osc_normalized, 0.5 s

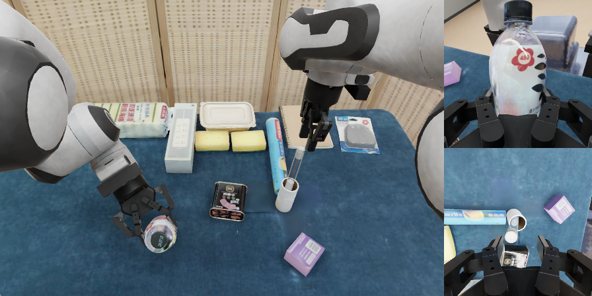R 541 -173 247, -20 7 -98, -97 -14 19, 47. L 330 150 129, -57 -62 -54, -60 76 -24, 55. Camera -9 -3 799, 67 4 -74, 8 -100 2

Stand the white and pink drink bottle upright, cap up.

[0.070, 0.023, -0.061, 0.011, 0.018, 0.021, -0.11, -0.037, -0.002, -0.006, -0.145, 0.259, 0.172, 0.65]
